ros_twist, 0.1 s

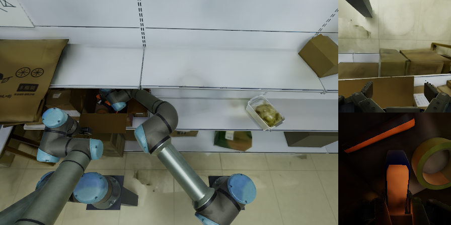R 626 456 85, 23 34 -91, -83 56 0, 35. L 279 463 305, 20 15 -97, -3 99 15, 88. Camera -80 9 1193, 48 -2 -87, 0 -100 2

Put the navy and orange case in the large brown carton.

right_twist: {linear: {x: 0.000, y: 0.002, z: -0.026}, angular: {x: 0.00, y: 0.00, z: 0.00}}
right_gripper: {position: 0.000}
left_twist: {linear: {x: 0.000, y: 0.000, z: 0.000}, angular: {x: 0.00, y: 0.00, z: 0.00}}
left_gripper: {position: 0.088}
